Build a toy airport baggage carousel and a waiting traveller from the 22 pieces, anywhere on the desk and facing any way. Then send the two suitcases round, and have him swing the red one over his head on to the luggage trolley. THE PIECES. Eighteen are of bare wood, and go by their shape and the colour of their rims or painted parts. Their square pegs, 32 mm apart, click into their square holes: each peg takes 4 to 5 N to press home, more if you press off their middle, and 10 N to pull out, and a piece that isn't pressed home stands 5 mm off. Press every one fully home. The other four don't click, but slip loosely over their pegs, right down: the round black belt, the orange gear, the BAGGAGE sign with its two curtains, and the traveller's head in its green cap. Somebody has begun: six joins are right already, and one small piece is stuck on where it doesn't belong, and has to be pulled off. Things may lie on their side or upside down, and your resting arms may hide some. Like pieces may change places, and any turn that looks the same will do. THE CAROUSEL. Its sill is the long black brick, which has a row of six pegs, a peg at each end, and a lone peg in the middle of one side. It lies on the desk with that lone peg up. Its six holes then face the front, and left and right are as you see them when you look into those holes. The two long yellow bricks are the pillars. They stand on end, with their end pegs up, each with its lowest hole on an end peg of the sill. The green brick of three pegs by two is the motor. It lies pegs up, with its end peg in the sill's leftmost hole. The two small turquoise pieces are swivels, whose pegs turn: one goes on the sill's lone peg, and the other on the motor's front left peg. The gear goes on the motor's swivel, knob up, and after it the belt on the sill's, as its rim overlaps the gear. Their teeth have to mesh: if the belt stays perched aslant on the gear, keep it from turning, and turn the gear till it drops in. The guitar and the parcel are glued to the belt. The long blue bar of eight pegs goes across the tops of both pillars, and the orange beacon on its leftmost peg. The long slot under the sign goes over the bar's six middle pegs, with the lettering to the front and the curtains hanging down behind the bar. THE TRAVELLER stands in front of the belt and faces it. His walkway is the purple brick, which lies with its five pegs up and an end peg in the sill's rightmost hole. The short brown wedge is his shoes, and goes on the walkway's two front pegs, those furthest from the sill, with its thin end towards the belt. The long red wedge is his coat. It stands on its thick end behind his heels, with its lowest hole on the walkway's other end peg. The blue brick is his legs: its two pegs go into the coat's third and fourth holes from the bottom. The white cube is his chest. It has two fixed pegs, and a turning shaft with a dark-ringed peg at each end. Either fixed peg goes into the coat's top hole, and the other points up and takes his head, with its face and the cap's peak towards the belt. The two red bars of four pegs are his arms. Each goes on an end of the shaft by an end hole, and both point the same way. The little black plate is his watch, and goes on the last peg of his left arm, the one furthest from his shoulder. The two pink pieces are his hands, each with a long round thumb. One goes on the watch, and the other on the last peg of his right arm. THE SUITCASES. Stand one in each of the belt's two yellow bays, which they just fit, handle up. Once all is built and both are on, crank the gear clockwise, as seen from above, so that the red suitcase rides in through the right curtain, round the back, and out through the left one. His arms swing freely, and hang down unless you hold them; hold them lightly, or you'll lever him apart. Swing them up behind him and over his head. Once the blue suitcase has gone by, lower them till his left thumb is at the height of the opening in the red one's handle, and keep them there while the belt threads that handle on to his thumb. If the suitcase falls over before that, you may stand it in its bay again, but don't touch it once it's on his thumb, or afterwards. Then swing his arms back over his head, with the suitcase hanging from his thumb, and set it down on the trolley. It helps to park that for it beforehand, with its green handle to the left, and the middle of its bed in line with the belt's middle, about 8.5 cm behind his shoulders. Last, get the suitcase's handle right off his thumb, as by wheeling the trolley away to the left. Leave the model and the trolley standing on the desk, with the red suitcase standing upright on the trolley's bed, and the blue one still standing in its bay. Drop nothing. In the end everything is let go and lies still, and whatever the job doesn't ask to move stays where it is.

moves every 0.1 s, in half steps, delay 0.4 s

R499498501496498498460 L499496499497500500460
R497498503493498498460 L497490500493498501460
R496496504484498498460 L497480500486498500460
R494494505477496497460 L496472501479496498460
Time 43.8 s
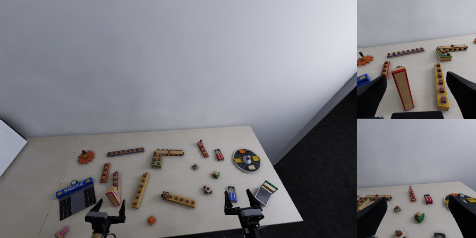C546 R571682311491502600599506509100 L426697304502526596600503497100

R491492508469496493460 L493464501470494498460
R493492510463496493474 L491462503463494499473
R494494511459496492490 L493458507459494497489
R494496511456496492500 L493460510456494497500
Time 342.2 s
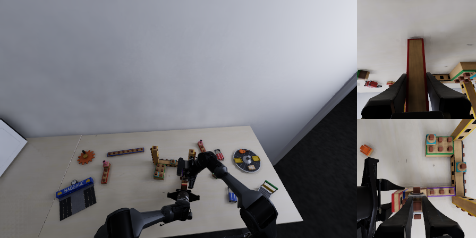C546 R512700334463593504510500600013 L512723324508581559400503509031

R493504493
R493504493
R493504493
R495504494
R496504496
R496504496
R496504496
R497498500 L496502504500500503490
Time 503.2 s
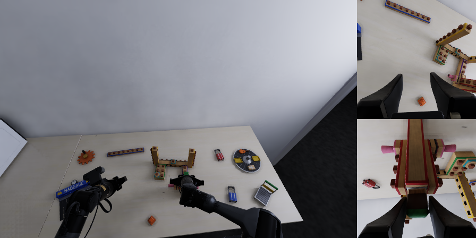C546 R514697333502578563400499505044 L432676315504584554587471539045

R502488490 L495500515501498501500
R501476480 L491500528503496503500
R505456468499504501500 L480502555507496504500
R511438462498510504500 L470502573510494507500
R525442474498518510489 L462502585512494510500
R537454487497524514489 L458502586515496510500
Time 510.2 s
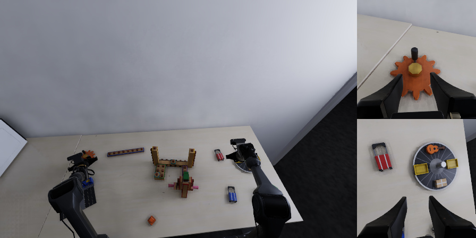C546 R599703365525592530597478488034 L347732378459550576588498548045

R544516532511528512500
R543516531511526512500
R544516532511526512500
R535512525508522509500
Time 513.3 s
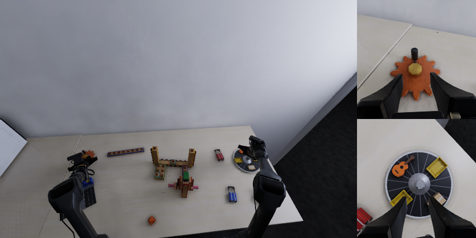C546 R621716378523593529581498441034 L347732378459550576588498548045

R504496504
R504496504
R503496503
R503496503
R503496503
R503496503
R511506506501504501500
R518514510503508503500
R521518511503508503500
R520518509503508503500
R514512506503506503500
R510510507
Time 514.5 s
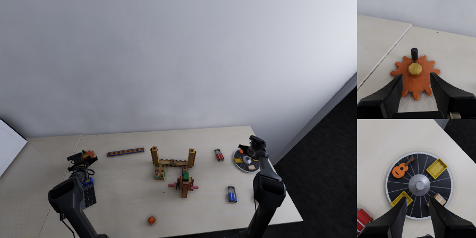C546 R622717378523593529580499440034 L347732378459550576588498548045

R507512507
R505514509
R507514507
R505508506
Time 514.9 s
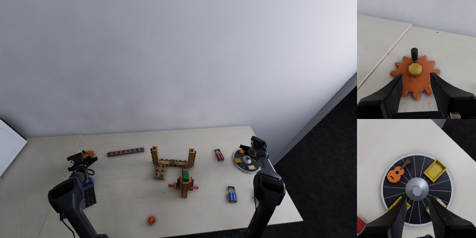C546 R625720379523593529578500437034 L347732378459550576588498548045

R504502504
R503498503
R501498504
R503498503
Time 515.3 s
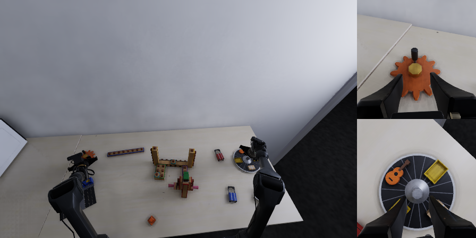C546 R625723380523593529578500437034 L347732378459550576588498548045

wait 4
L490510515
L481518532
L478526538
L482532533
L488530522
L495526515
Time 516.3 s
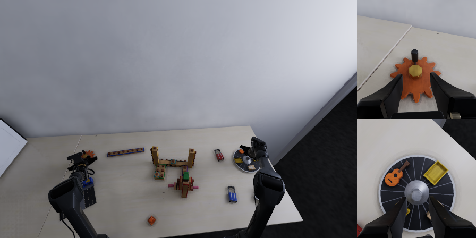C546 R626722380523593529577501437034 L345731381458548577587498549045

L500520508
L504516504
L506512500
L506510500
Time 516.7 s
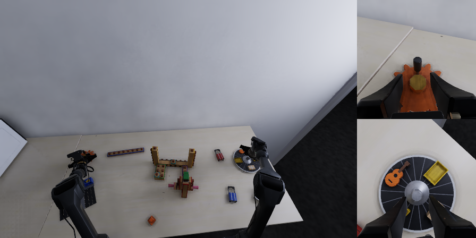C546 R626722380523593530577501437034 L342735386458548577587498549045

L506512500
L506510500
L507512499497500500469
L507512499497500500469
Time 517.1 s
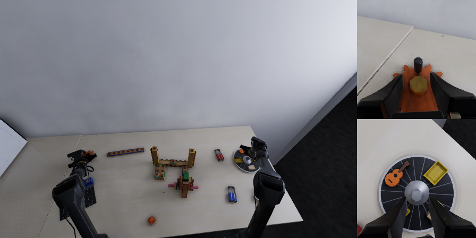C546 R626722380523593530577501437034 L341735386458548577587498549045

L507512499497502500482
L507512499
L508512500
L507512499
L507512499
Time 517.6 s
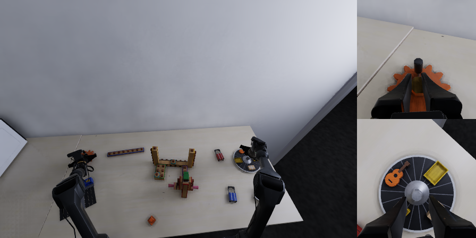C546 R626722380523593530577501437034 L341735386458548577587499549015

L507498499
L507482499
L521460499
L535440497497504500500
L570430492497508500500
L597432489497512497500
L602446483497512497500
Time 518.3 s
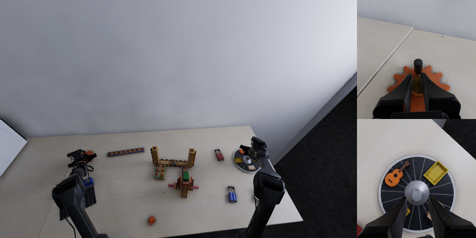C546 R626722380523593530577501437034 L341732386458548577587498549015

L597458480497510497500
L586464477497510497500
L557480482497506497500
L559484481497506497500
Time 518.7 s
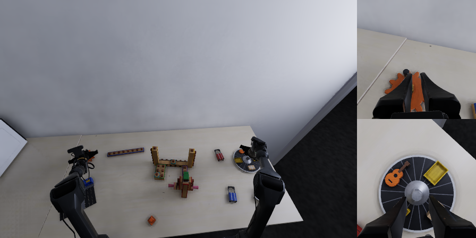C546 R626722380523593530577501437034 L353719386462547580590499544015

L570484478497508497500
L584482476497510497500
L563486482499508499500
L564490483499508499500
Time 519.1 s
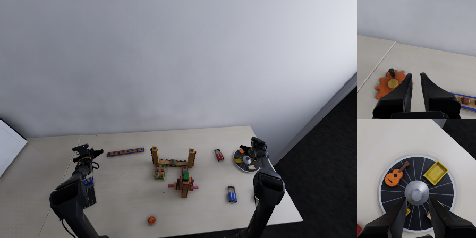C546 R626722380523593530577501437034 L363712383465546582592498540015

L573492481499508499500
L587488479499512499500
L564492483499510499500
L564494483499510499500
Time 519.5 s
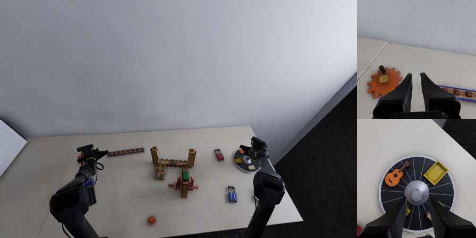C546 R626722380523593530577501437034 L374709380470547583593497536015

L571496482500510497500
L587496479500512497500
L564498483500510500500
L564500481500510500500
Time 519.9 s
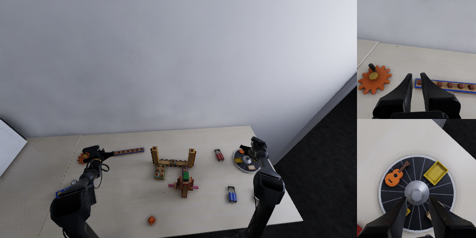C546 R626722380523593530577501437034 L385706378475547585595497530015

L571502477499512499500
L586502474499514499500
L563504479499510499500
L561504478500510500500
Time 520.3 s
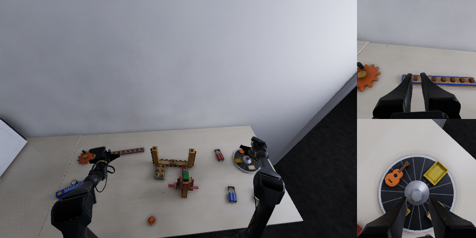C546 R626722380523593530577501437034 L396705376480546586597496524015

L569506474499512499500
L583506468499514499500
L562506475499510499500
L560508473499512501500
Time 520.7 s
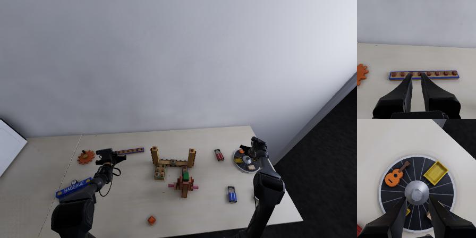C546 R626722380523593530577501437034 L408705373486546588598495518015

L566510468499512501500
L580512463497516500500
L557510471497512500500
L555510468497512500500
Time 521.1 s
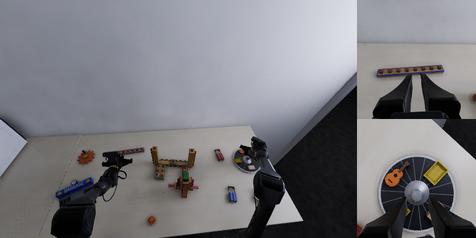C546 R626722380523593530577501437034 L419705370493546589599495511015

L563512462499512501500
L576514456499516501500
L553512466499512501500
L552512465499512501500
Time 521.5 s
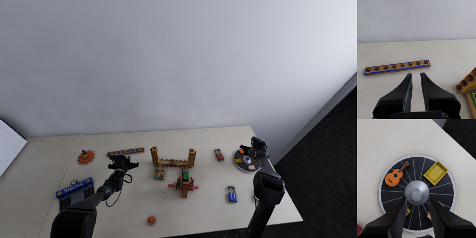C546 R626722380523593530577501437034 L429705365500546589600495503015

L562514461497514503500
L575518454497516503500
L552516465497512503500
L552516470497512503500
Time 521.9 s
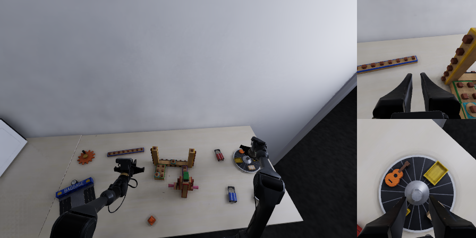C546 R626722380523593530577501437034 L440706360507546589600495495015

L563518474497514503500
L577522471496518504500
L580530480494516505500
L572534489494514505500
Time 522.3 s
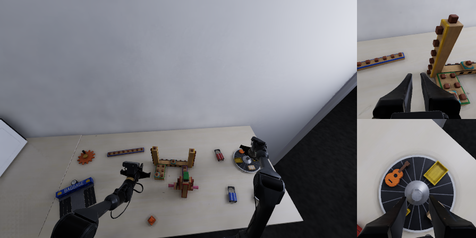C546 R626722380523593530577501437034 L450707355514546588599496487015

L564528498496510504500
L545518501497508503500
L534522501499506501500
L526528498
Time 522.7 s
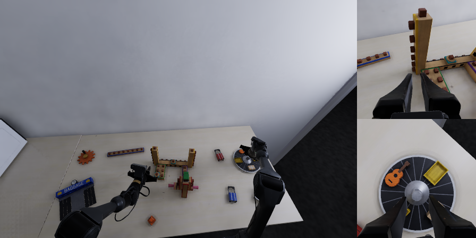C546 R626722380523593530577501437034 L463710352521548585597497477015

L523530498499504501500
L520526498
L517520498
L513520496
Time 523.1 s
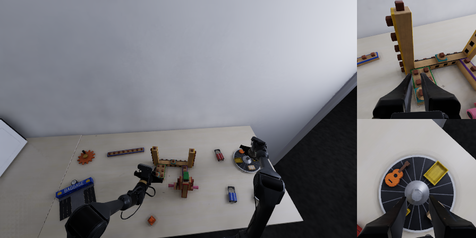C546 R626722380523593530577501437034 L469713352524548584597498474015

L510520496
L506524495
L506522495
L504518493
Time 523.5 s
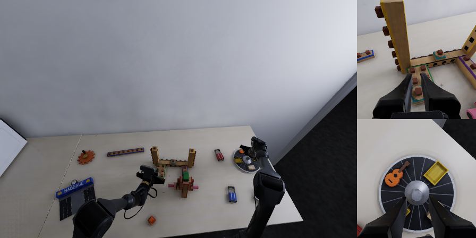C546 R626722380523593530577501437034 L471716352524549584596498473015

L503516492
L503514492
L503514492
L502514490496504504500
